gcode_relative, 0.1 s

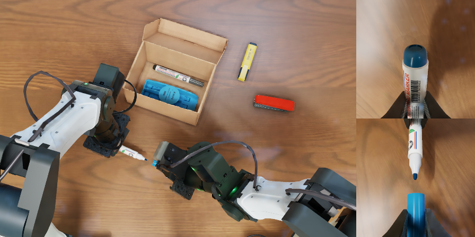R 200 31 43, 33 70 -63, 90 -43 -1, 15. L 253 142 40, -10 -12 -99, 90 -44 -4, 14. Camera 22 23 914, 32 -3 -95, -3 -100 3

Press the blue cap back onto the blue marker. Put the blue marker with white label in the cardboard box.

T1 G91 G1 X1.0 Y1.2 Z2.3 A0.2 B-0.2 C-0.2 S0.0
T2 G91 G1 X0.6 Y-0.1 Z-0.1 A0.0 B0.0 C0.0 S0.0
